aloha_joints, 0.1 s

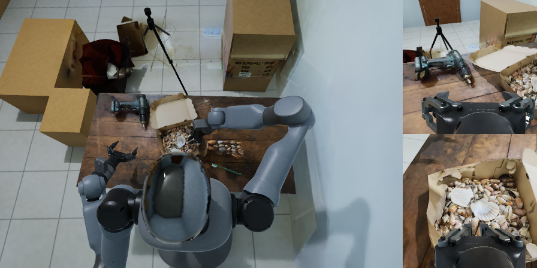R joints -142 -63 76 100 59 -10 -26, 358 37 61, -14 49 -86, 96 28 0, 16. L joints 108 -80 -73 -135 -13 34 43, 307 340 156, 79 -19 -58, -25 -97 -3, 103. Camera -8 -49 1211, 34 1 -94, 4 -100 0
[1.884, -1.394, -1.279, -2.360, -0.223, 0.588, 0.757, 1.00, -2.471, -1.108, 1.325, 1.740, 1.037, -0.166, -0.446, 0.15]

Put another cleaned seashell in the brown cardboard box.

[1.884, -1.394, -1.279, -2.360, -0.223, 0.588, 0.757, 1.00, -2.520, -1.133, 1.339, 1.713, 1.029, -0.173, -0.425, 0.00]
